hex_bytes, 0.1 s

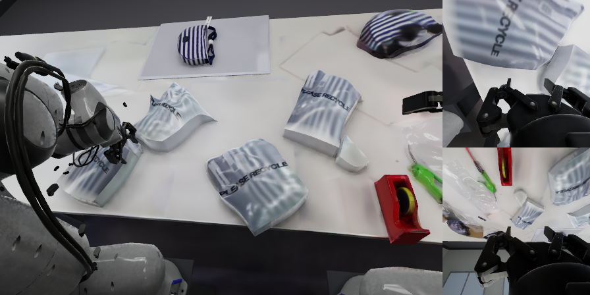R 368 429 324, 4 87 49, -100 0 7, 88. L -451 741 468, -2 100 0, 30 1 95, 89. Camera 838, -11 84 53, 99 13 0

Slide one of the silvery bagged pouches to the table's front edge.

80080080080080080000D80780188B800800800000
